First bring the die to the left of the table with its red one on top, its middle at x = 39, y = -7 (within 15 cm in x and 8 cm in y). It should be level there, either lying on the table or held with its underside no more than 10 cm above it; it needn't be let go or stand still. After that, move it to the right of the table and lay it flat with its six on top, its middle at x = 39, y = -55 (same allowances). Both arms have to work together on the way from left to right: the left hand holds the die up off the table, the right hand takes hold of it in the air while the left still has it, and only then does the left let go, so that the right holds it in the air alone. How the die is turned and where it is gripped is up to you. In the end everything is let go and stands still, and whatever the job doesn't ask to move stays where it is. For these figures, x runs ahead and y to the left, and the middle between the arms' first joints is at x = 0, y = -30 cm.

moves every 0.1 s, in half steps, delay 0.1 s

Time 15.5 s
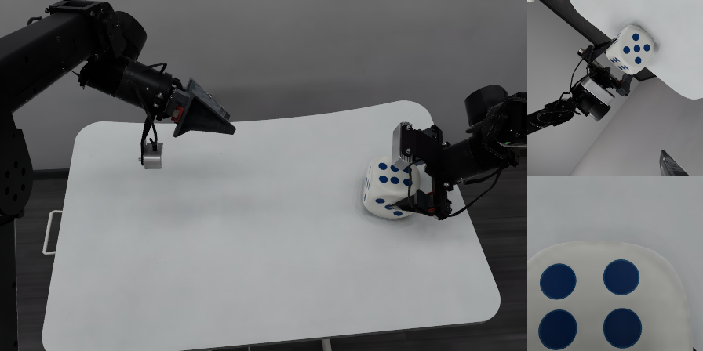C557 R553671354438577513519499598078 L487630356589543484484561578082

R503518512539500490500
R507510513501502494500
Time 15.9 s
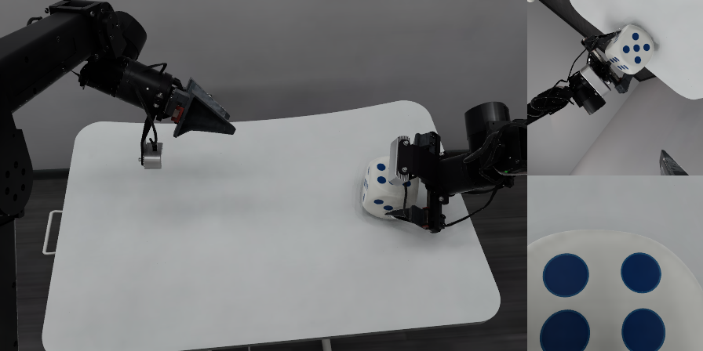C557 R553673357438577518518491598084 L487630356589543484484561578082

R504500486474500501500
R506492487488500501500
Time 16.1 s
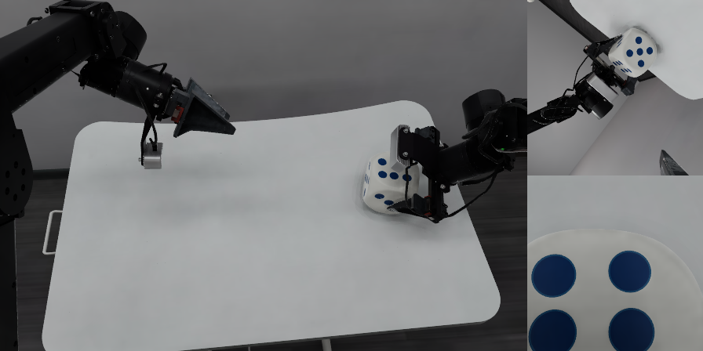C557 R553673356438577511519501598084 L487630356589543484484561578082

R511488491
R529466491
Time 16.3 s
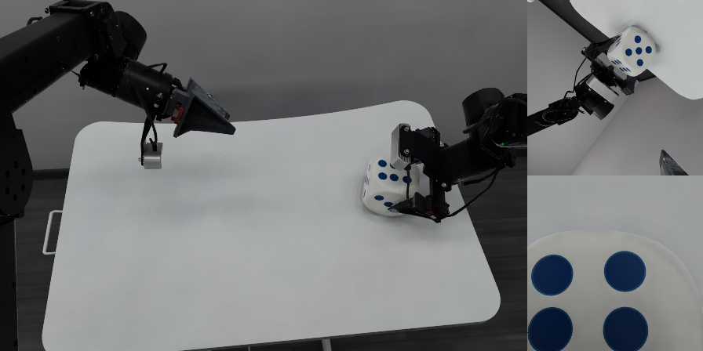C557 R554673355437577510519503598084 L487630356589543484484561578082

R543444491
R551418492
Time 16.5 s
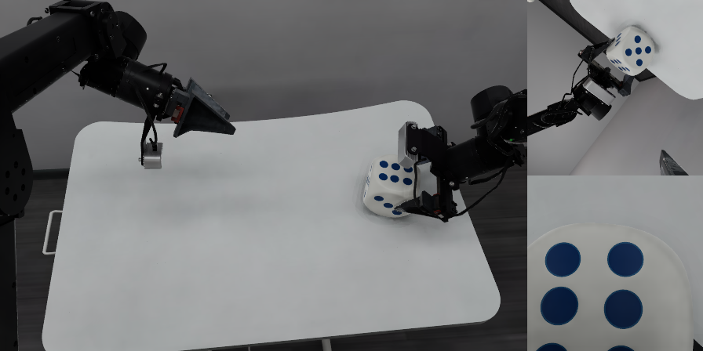C557 R558667355437577510520503598084 L487630356589543484484561578082

R550406487
R534422488
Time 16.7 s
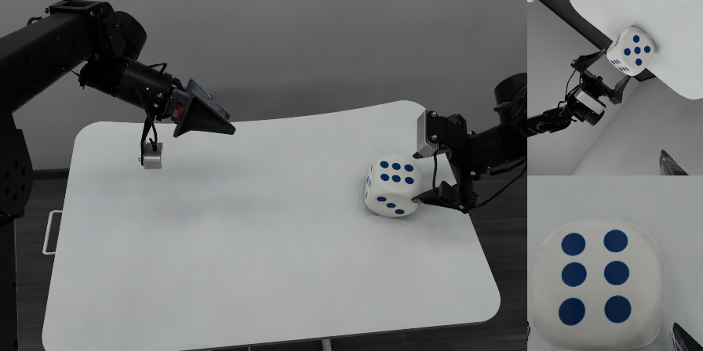C557 R563658355437577511520502598084 L487630356589543484484561578082

R520446486
R507476489
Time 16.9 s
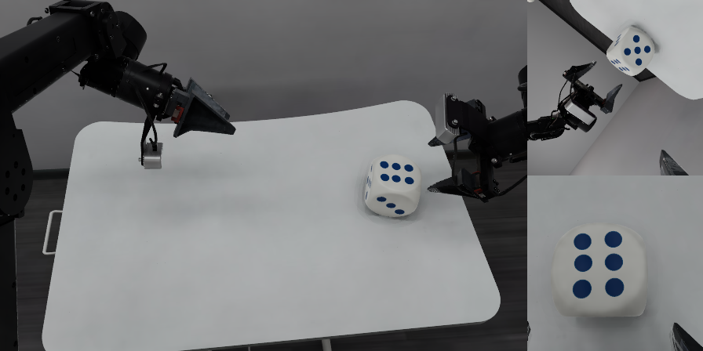C557 R565653354437577510520503598084 L487630356589543484484561578082

R505490494
hold
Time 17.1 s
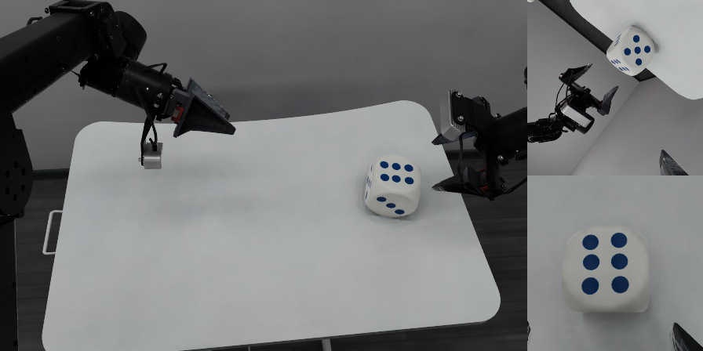C557 R565652353437577510519504598084 L487630356589543484484561578082

hold
hold
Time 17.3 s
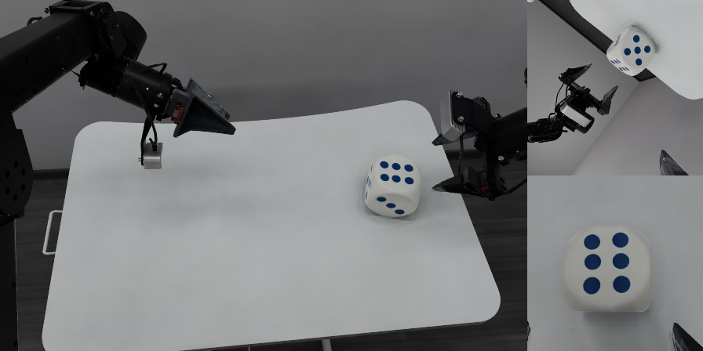C557 R565652353437577510519503598084 L487630356589543484484561578082

hold
hold
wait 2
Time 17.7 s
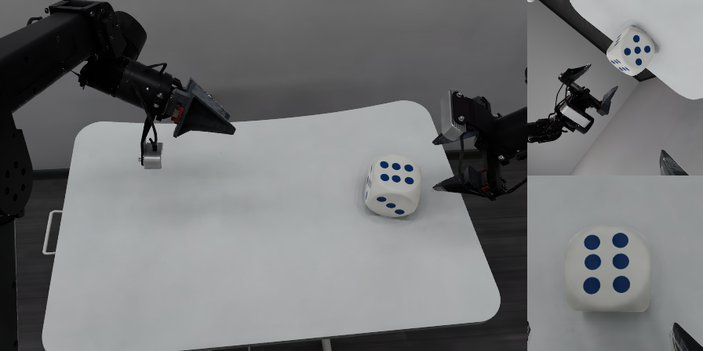C557 R565651353437577510519503598084 L487630356589543484484561578082

hold
hold
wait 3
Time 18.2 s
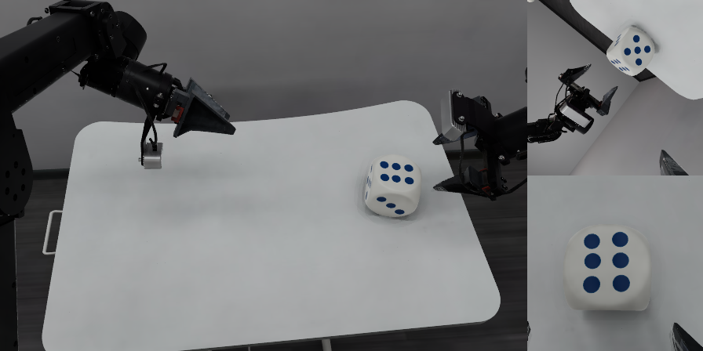C557 R565651353437577510519503598084 L487630356589543484484561578082

hold
hold
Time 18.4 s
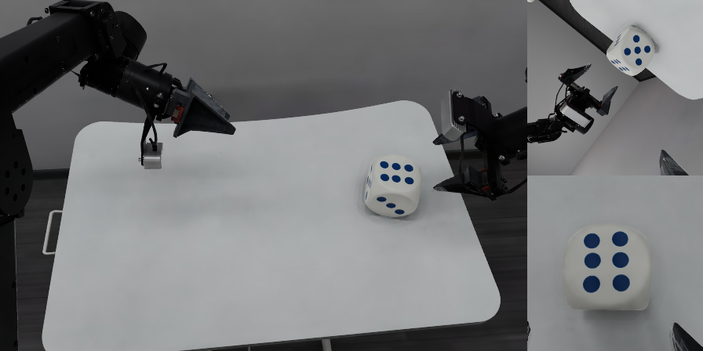C557 R565651353437577510519503598084 L487630356589543484484561578082

done
